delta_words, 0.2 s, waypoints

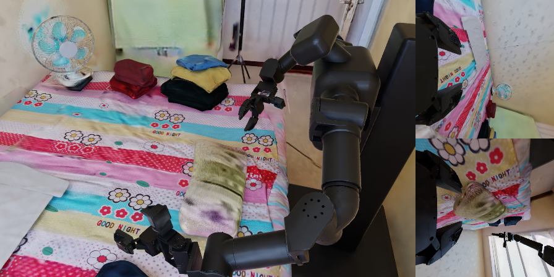R 164 855 1132, -54 41 -74, -36 -90 -24, 82. L -236 773 557, -75 24 62, 64 0 77, 82. Camera 969, 1 63 77, 100 -1 0

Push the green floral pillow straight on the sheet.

R left 4 up 14 near 4 tipnear 1 tipleft 1 L right 0
